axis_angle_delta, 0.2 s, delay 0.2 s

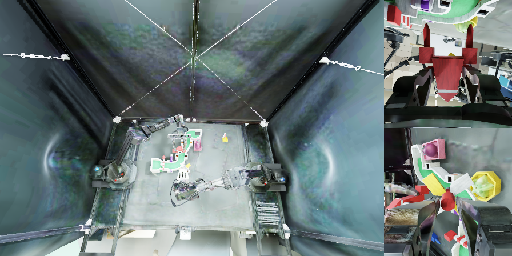R 10 33 151, 74 -13 -66, -66 5 -75, 18. L 144 72 152, -95 -3 -32, 9 -98 -16, 42. Camera -234 9 1226, 45 -1 -90, 2 -100 2

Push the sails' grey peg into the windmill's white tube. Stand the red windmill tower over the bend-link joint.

right position: -1.1 3.2 2.2; rotation: 0.23 -0.79 0.57 14.2; gripper: 0.0
left position: -1.5 -1.0 -0.9; rotation: -0.83 0.37 -0.42 11.4; gripper: 0.0
